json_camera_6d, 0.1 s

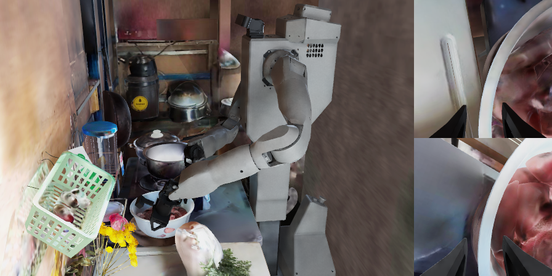R -76 269 1742, -7 100 -6, -85 -9 -53, 35. L -202 335 1573, -41 72 55, 10 -57 82, 35. Camera 983, 0 -94 -34
{"right": {"position": [-0.076, 0.269, 1.742], "rotation": [0.529, -0.012, -0.849, -0.846, -0.090, -0.526], "gripper": 0.035}, "left": {"position": [-0.202, 0.335, 1.573], "rotation": [-0.906, -0.392, -0.159, 0.102, -0.567, 0.817], "gripper": 0.035}}

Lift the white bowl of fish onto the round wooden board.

{"right": {"position": [-0.077, 0.264, 1.743], "rotation": [0.531, -0.006, -0.848, -0.844, -0.095, -0.528], "gripper": 0.036}, "left": {"position": [-0.199, 0.329, 1.569], "rotation": [-0.907, -0.390, -0.157, 0.107, -0.576, 0.810], "gripper": 0.036}}
